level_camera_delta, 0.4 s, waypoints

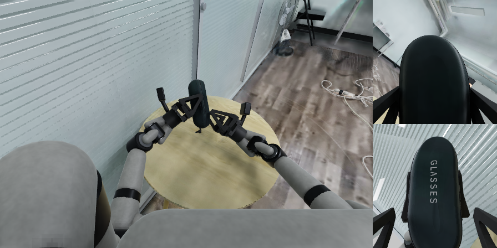R 84 434 469, -81 -45 38, -8 72 69, 90. L 39 395 505, 78 -40 49, 9 -70 -71, 73. Base. Camera 610, 0 72 70, 100 0 0

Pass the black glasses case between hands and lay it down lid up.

R476499500499500500501 L500499500500500500494
